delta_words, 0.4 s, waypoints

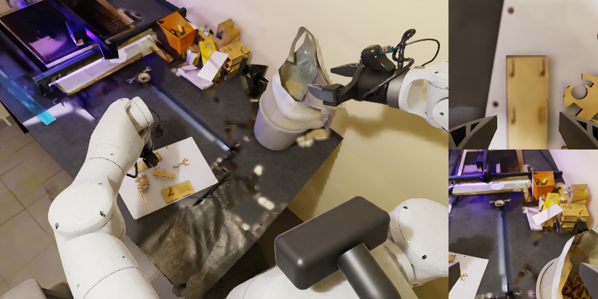R 313 478 478, -54 58 60, 74 1 67, 89. L -106 907 464, 10 99 9, 63 0 -77, 57. Camera 940, 14 86 49, 99 -17 0

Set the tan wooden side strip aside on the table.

L left 4 down 24 near 2 tipaway 0 close 1
